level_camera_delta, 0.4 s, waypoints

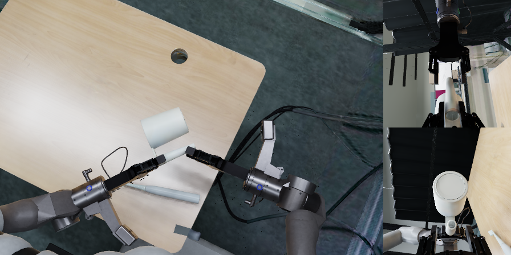R 1 1053 265, -92 -3 38, 2 99 13, 48. L -71 1057 249, 90 -8 43, 3 99 13, 22. Camera 1227, 0 95 30, 100 0 0

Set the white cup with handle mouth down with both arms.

R484502506500499499459 L500500500500500500478
